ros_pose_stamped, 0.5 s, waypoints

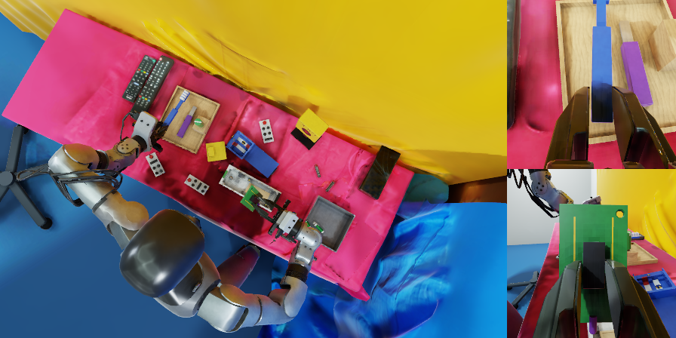R 227 -54 142, -8 99 9, 100 8 -2, 16. L 235 313 54, 76 4 -65, 9 -99 5, 16. Camera 184 -74 1131, 11 8 -99, 62 -78 0
right_pose: {position: {x: 0.2270, y: -0.0536, z: 0.1416}, orientation: {x: -0.463, y: -0.493, z: -0.495, w: 0.546}}
right_gripper: {position: 0.0157}
left_pose: {position: {x: 0.2349, y: 0.3128, z: 0.0541}, orientation: {x: 0.906, y: 0.051, z: 0.421, w: 0.002}}
left_gripper: {position: 0.0157}

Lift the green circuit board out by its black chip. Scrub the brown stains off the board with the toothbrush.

right_pose: {position: {x: 0.2270, y: -0.0537, z: 0.1416}, orientation: {x: -0.463, y: -0.492, z: -0.494, w: 0.547}}
right_gripper: {position: 0.0000}
left_pose: {position: {x: 0.2352, y: 0.3153, z: 0.0422}, orientation: {x: 0.912, y: 0.082, z: 0.401, w: -0.028}}
left_gripper: {position: 0.0000}
